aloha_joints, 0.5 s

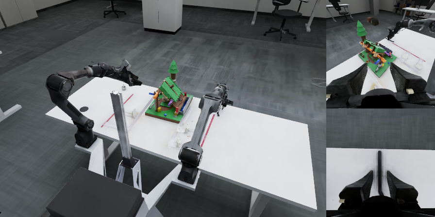R joints -3 149 -123 3 47 -6, 594 -329 24, 34 0 -94, 1 -100 0, 35. L joints -6 68 -48 -62 37 72, 322 132 278, 63 -58 -52, -68 -73 0, 60. Camera -614 -423 926, 72 31 -62, 38 -92 -1
[-0.110, 1.185, -0.840, -1.081, 0.644, 1.252, 0.60, -0.061, 2.593, -2.147, 0.046, 0.815, -0.108, 0.35]

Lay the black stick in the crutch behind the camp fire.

[-0.110, 1.185, -0.840, -1.081, 0.644, 1.252, 0.60, -0.058, 2.622, -2.166, 0.051, 0.799, -0.108, 0.17]
